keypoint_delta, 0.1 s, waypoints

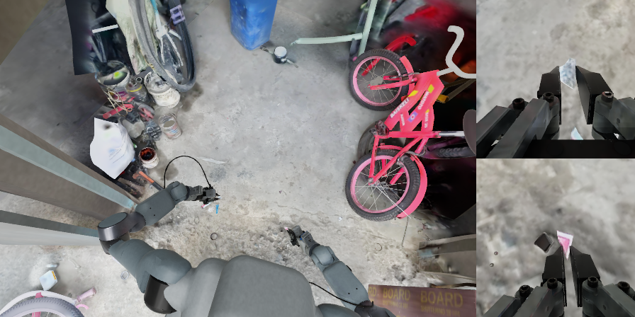R 278 1426 149, -33 82 47, 84 2 54, 7. L -107 1383 325, 63 77 9, 10 4 -99, 15. Camera 1454, 0 93 38, 100 0 0

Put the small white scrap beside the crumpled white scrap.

R500501499504499504497498499 L466530494503495526503496496
